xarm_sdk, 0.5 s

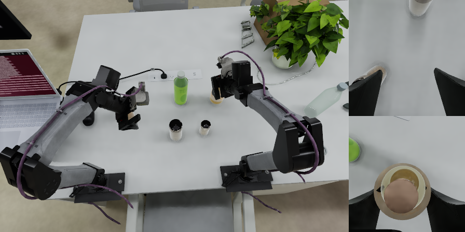R 359 -237 119, 70 25 -67, 33 -95 -1, 66. L 214 132 175, 6 -63 -77, -99 -11 1, 86. Camera -149 -9 853, 47 -1 -88, -6 -100 -2
right.set_servo_cartesian([359.0, -237.1, 118.5, -179.1, -48.0, 18.4])
right.set_gripper_position(641)
left.set_servo_cartesian([214.2, 132.5, 175.0, 178.9, -39.3, -82.7])
left.set_gripper_position(843)

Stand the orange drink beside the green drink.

right.set_servo_cartesian([382.2, -189.1, 106.9, -179.7, -48.8, 26.5])
right.set_gripper_position(242)
left.set_servo_cartesian([214.1, 132.3, 174.9, 178.8, -39.3, -82.7])
left.set_gripper_position(850)
